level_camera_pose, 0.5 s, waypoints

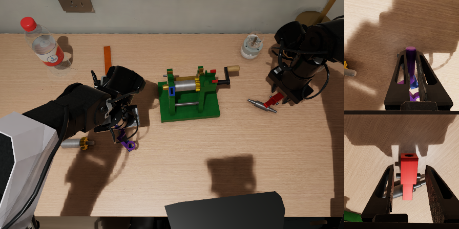R 301 652 316, 2 100 0, 58 -2 -81, 36. L -133 637 234, -6 96 27, 99 1 17, 11. Camera 683, 0 93 37, 100 0 0
R575663329502600500558498419036 L467659308494596527599501517011

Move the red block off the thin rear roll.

R575667329502600500558499419036 L484656303491596528595500532000
